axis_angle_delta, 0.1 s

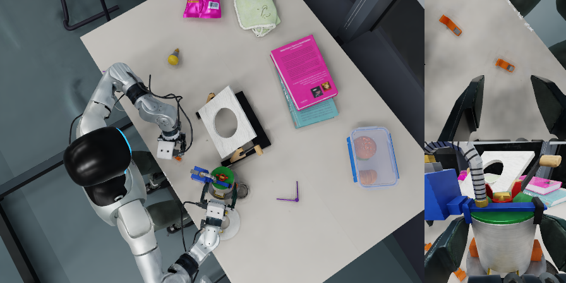R 254 -158 132, 69 72 0, 72 -69 0, 71. L 186 21 65, -16 -36 -92, -76 64 -12, 50. Camera 157 -260 1229, 12 20 -97, 85 -53 0

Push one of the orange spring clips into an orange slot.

right gripper: 5.8
left position: 1.1 -0.5 0.1; rotation: 0.65 -0.10 -0.75 7.5; gripper: 5.0
